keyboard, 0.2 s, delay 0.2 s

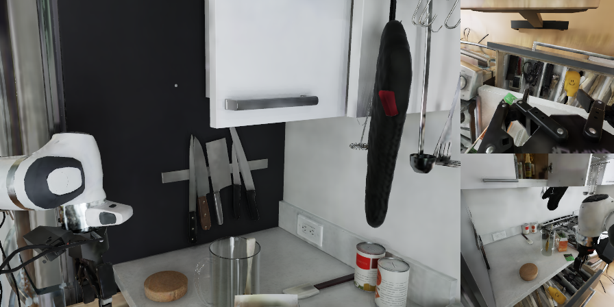R -260 462 709, 10 99 -13, -63 16 76, 88. Camera 590, 0 21 98, 100 0 0

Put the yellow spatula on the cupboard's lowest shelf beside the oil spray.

> d25 r24 w8 i5 e3 l5 x42
